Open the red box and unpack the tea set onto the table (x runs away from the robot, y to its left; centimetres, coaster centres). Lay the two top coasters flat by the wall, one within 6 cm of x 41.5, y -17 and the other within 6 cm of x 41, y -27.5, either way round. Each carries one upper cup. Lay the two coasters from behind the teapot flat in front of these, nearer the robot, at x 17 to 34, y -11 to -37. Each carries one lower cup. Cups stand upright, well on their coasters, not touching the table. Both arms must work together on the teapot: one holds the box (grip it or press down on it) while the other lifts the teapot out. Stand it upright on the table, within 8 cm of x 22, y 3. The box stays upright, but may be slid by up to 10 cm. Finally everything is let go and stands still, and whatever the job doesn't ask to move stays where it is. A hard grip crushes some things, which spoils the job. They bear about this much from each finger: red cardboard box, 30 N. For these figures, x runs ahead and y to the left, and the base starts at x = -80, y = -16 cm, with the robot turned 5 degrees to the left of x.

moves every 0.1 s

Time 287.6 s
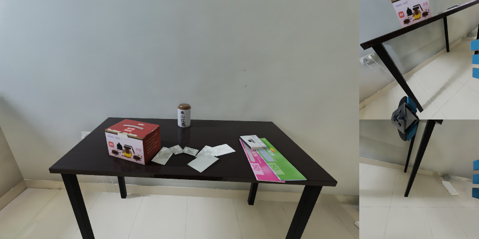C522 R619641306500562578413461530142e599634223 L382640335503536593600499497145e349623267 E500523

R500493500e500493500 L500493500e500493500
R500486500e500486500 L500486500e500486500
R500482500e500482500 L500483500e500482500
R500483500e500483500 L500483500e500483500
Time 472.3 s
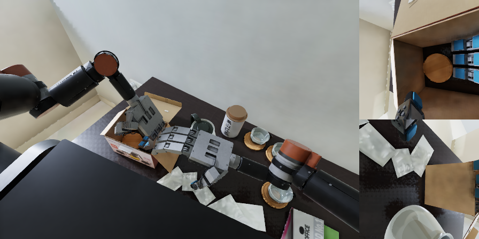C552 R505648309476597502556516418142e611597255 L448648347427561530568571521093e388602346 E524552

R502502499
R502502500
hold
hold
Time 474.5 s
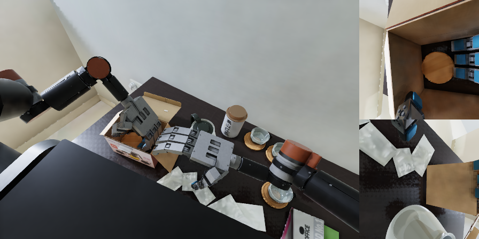C552 R506649309476597502556515418142e611597255 L444652348432568527573566518094e381604344 E524552

Le499495503
hold
hold
hold
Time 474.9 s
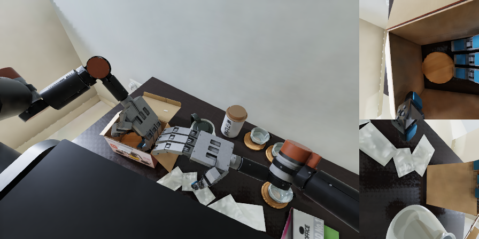C552 R506649309476597502556515418142e611597255 L444652348431568527573566518094e380603344 E524552

hold
L501501500501500500500
L502502499501499499500
R498498500 L502503499499499497500
R497496501 L502504499499500496500
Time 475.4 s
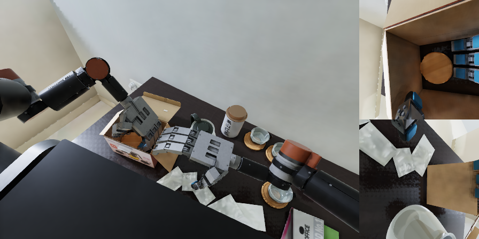C552 R505649309476597502556515418142e611597255 L445653348433570527574564519094e379604343 E524552

R496494501 L501503499499500497500
R495493501 L500502500
R496496502
R496498502e496505498
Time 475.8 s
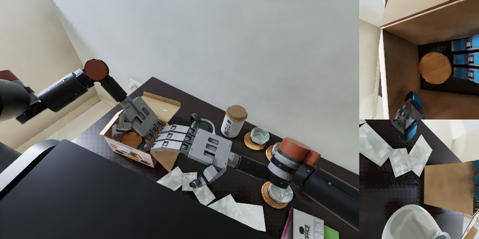C552 R504647310476597502556515418142e610596256 L445653348435571526576563518094e378604343 E524552

R497500501e497507497
R499501501
R500502500
R501503499
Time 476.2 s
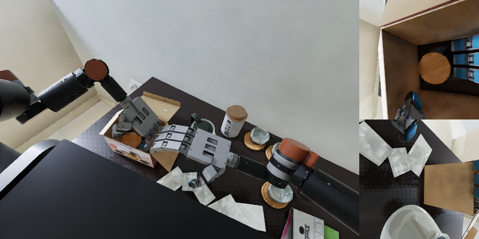C552 R503648310476597502556515418142e610597255 L445653348435571526576563518094e378604343 E524552

R501503499
R501502500 Le496496501
R501502500 Le496496501
R502502499e501507496
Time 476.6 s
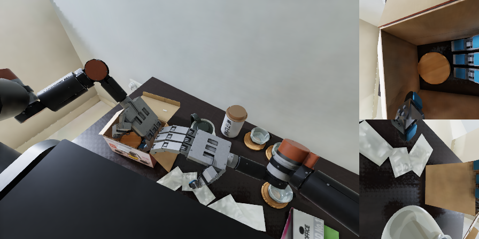C552 R504649310476597502556515418142e610598254 L445653348435571526576563518093e378603343 E524552

Re501506496
hold
hold
hold
